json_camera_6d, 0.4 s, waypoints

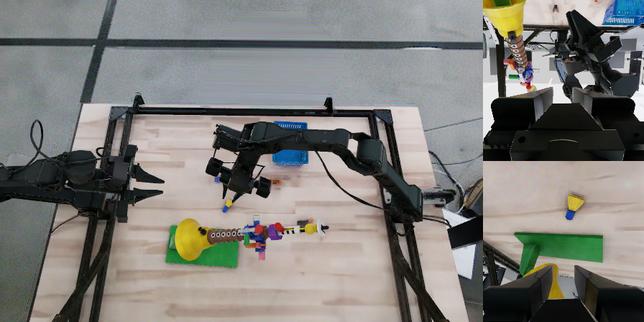R -35 103 985, -38 80 46, 92 39 8, 24. L -206 64 851, 96 11 24, -1 -90 43, 23. Camera 1045, 0 -42 -91
{"right": {"position": [-0.035, 0.103, 0.985], "rotation": [0.117, -0.451, 0.885, 0.916, 0.393, 0.079], "gripper": 0.024}, "left": {"position": [-0.206, 0.064, 0.851], "rotation": [-0.266, 0.419, 0.868, -0.005, -0.901, 0.434], "gripper": 0.023}}

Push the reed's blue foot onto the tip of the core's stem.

{"right": {"position": [-0.036, 0.112, 1.057], "rotation": [0.371, -0.258, 0.892, 0.855, 0.469, -0.220], "gripper": 0.024}, "left": {"position": [-0.209, 0.063, 0.845], "rotation": [-0.231, 0.400, 0.887, 0.028, -0.908, 0.418], "gripper": 0.024}}
